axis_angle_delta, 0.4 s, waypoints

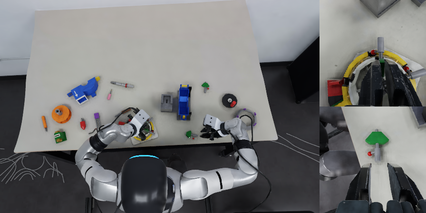R 221 -222 42, 1 66 -75, 92 -29 -25, 20. L 269 27 56, 45 -46 -77, -71 -70 0, 5. Camera -10 -36 1051, 34 0 -94, -1 -100 -1

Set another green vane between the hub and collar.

right position: 0.0 0.0 0.0; rotation: -0.24 0.77 0.59 0.1; gripper: 2.1
left position: 0.1 0.2 -0.7; rotation: 0.40 -0.91 -0.11 0.3; gripper: 0.0
